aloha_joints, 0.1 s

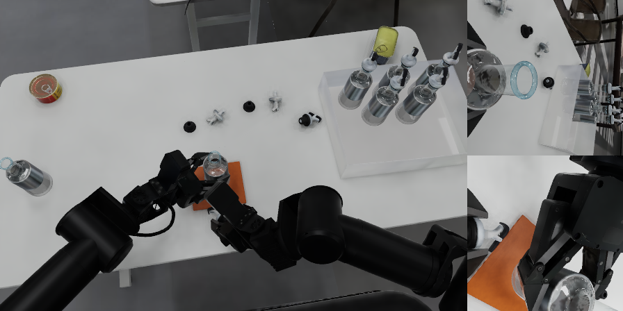R joints -21 -27 58 -113 -66 57 -44, 339 36 47, 44 36 -82, 62 -78 0, 33. L joints -23 43 -58 -94 35 8 -16, 448 34 83, 43 -79 -43, -88 -48 0, 58. Camera 161 39 879, 37 -6 -93, -15 -99 0
[-0.406, 0.750, -1.010, -1.644, 0.618, 0.138, -0.275, 0.54, -0.358, -0.468, 1.005, -1.967, -1.153, 0.994, -0.761, 0.31]

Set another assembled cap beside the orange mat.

[-0.406, 0.750, -1.010, -1.644, 0.618, 0.138, -0.275, 0.16, -0.364, -0.393, 1.090, -1.950, -1.102, 1.003, -0.768, 0.00]
